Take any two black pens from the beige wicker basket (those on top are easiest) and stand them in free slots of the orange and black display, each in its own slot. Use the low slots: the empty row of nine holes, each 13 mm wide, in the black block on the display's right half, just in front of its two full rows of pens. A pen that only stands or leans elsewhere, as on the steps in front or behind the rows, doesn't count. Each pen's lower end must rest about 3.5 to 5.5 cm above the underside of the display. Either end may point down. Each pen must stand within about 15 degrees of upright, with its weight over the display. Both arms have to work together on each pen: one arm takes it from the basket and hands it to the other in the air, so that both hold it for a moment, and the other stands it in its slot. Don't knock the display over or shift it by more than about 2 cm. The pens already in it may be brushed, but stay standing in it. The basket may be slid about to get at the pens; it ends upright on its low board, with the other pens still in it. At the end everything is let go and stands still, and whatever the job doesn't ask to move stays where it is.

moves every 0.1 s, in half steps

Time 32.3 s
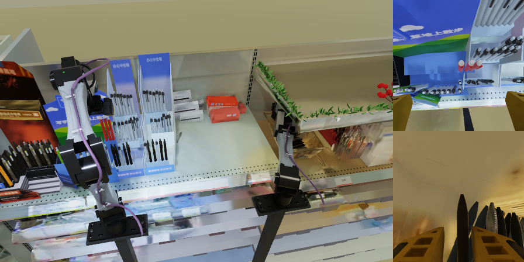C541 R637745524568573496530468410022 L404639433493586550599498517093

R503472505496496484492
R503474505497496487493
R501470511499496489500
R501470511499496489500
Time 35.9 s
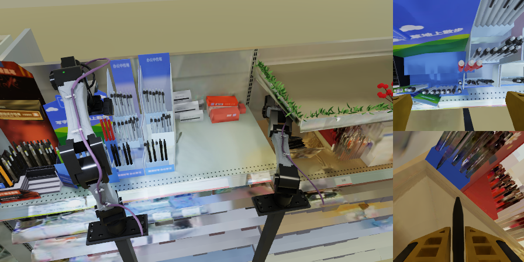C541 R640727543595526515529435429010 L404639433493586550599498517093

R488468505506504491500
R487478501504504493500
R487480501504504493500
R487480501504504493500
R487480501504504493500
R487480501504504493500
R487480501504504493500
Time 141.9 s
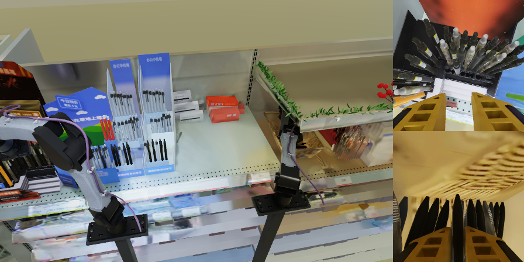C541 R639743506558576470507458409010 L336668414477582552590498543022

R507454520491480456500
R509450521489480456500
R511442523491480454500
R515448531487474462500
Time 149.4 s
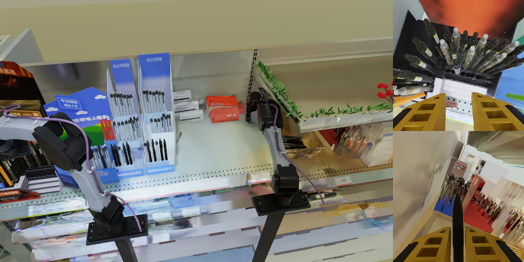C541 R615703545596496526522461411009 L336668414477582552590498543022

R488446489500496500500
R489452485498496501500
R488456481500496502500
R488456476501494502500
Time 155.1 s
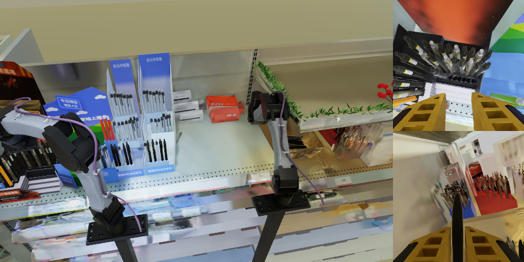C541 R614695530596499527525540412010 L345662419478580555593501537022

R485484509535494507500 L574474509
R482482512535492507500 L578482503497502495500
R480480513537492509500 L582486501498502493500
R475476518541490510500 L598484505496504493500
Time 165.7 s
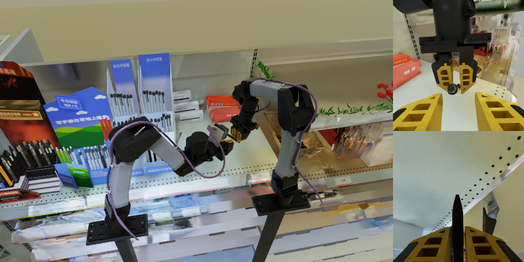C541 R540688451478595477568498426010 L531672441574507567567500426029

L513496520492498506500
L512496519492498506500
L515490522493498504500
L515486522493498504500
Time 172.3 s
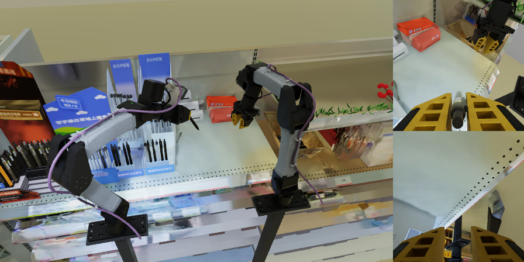C541 R541674458474595482566504425022 L488643443569547555571473435010

R515500500501496494500 L423538445450488504491
R515500500501496494500 L423542439444486502491
R512500501 L439544447451490504491
R512500501 L440542443450486502491
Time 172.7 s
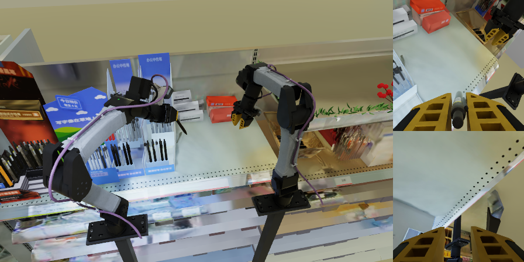C541 R541674458474595482567504426022 L477644439564556553576462448010

R512500501 L437544438446484501491
R512502501 L421544436442476500491
R512502501 L417540435442472500491
R512502501 L418538432445470498491
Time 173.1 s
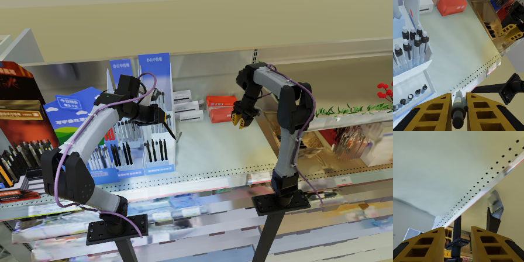C541 R541674458474595482567504426022 L464646436557565550582453468010

R512502501 L419538430443468498491
R512502501 L418536432445464498491
R512502501 L418532432447464497491
R510500501 L448532439457476497491
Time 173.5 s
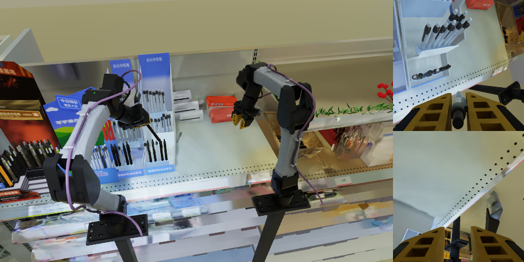C541 R542674458475595482568504426022 L449647432547573550586448495010

R508500502 L448530439461476498491
R504500501 L441528439461474500491
L422524443464468503491
L417524446466468506491
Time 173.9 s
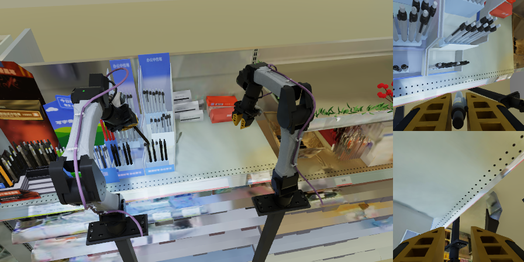C541 R542674458476595482568503427022 L437646429538577551584449515010

L449530450468484504491
L448532452469488509491
L439532455470488513491
L446534461470490511491
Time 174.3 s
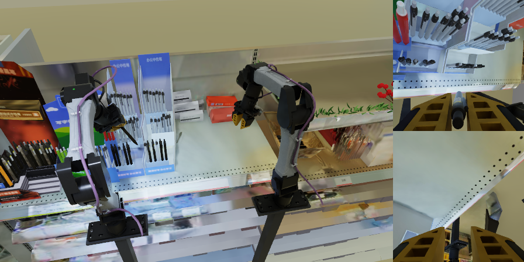C541 R542674458476595482568503427022 L427645427528580553584453528010

L442534460472492513491
L436534459471494515491
L444532459474496514491
L440532460473498516491
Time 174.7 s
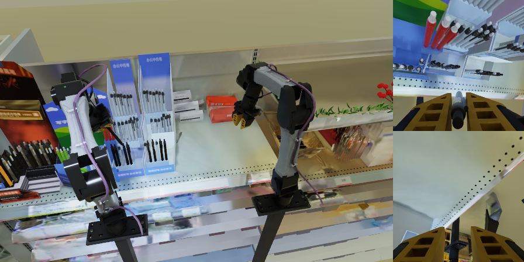C541 R542674458476595482568503427022 L416645425516584552585461536010

L439532457473500516491
L443530458474500514491
L441532458474504514491
L439534457472506513491
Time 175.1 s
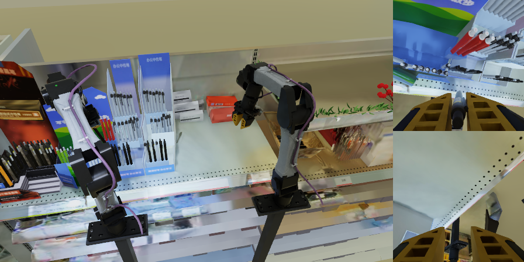C541 R542674458476595482568503427022 L404645423504586551587472541010

L444534459472506511491
L442536462474508512491
L439536464475510510491
L438534468477510511491
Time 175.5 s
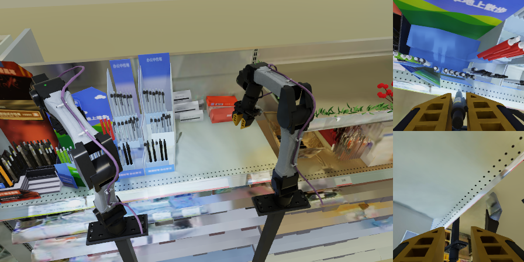C541 R542674458476595482568503427022 L391645420495588547588482544010

L432536474481512510491
L431538480483516510491
L421538486487516511491
L446532492490516508491
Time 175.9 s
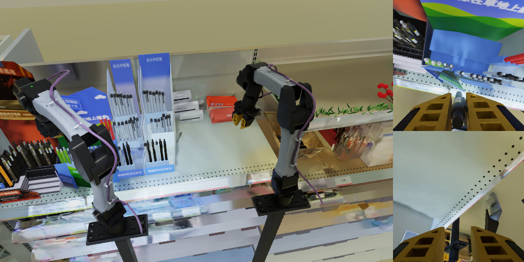C541 R542674458476595482568503427022 L380647418489589544590489543010

L446534494492516506491
L441536495496516507491
L425540495499516506491
L447538499498516501491
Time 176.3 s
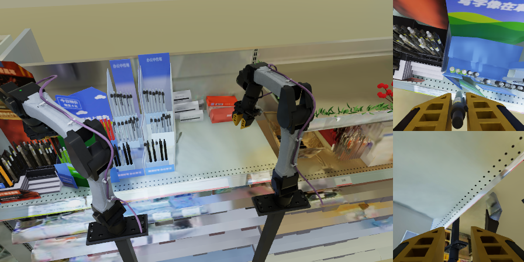C541 R542674458476595482568503427022 L367650417483588545591497541010

L449540505502518500491
L447538507508520502491
L437540504510520501491
L451542506507518498491
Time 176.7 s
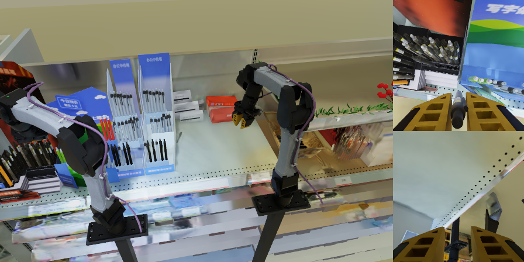C541 R542674458476595482568503427022 L356653417480585549593501537010

L465544508509518496491
L475538508509518496491
L476540504510516494491
L483550504507514489491
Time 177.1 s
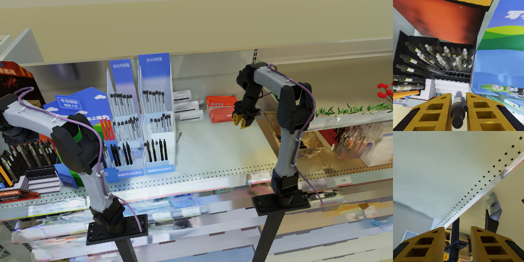C541 R542674458476595482568503427022 L348653417478581554594504533010

L489552503505514487491
L497550503505514487491
L501550502503512486491
L504550501504512485491
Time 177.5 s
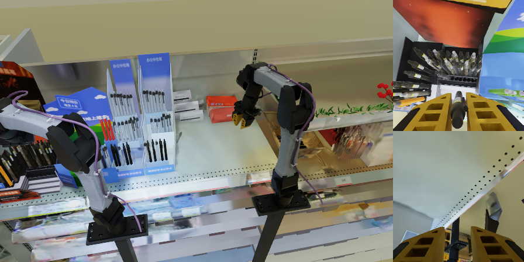C541 R542674458476595482568503427022 L344654417477578558595505531010

L504554501503510482491
L504558499503510482491
L510554501501508482491
L516550502499508481491
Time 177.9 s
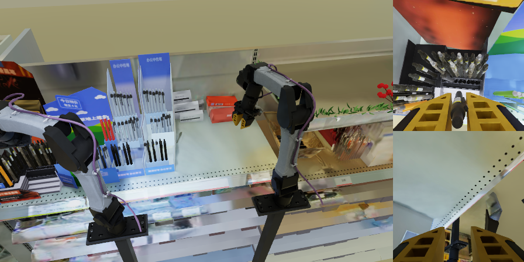C541 R542674458476595482568503427022 L342655417477577560595505530010

L520550501499508481491
L522552502497508481491
L522550502497508481491
L523552500497506479491
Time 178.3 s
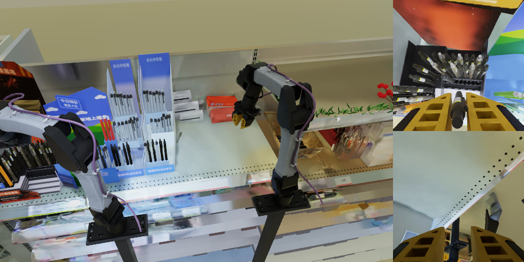C541 R542674458476595482568503427022 L342655417477576560596506529010

L523552500497506479491
L523552500497506479491
L523552500497506479491
L523552500497506479491
L523552500497506479491
L521546499497506481491
L517530496497504487491
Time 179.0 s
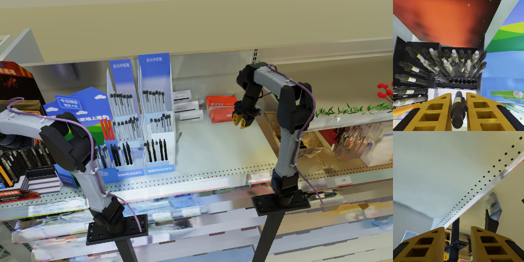C541 R542674458476595482568503427022 L343660418483578560596500527010

L516512496498502491491
L516506496500502494491
L516506496500500494491
L514506495498500493491
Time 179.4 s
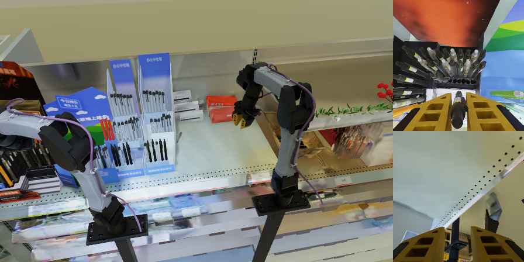C541 R542674458476595482568503427022 L343661418484578560596500526010

L514504495498500493491
L512502495
L512502495
L512502495
L512502495
L512502495
L511500497
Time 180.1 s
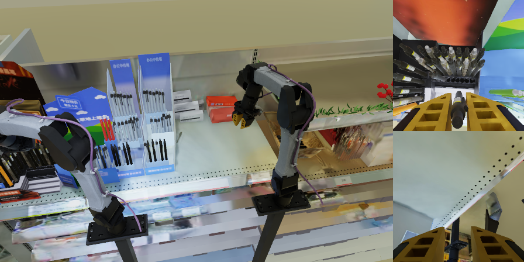C541 R542674458476595482568503427022 L344661417485579560596498526010

L509500498
L504498499
L502498499
L502496500
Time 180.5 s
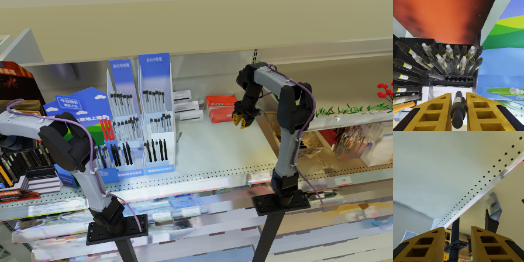C541 R542674458476595482568503427022 L344662417486579560596497526010

hold
L499500510496494501491
L498504522494488500491
L494510530494484500491
L489514534493482502491
L484520531495480505491
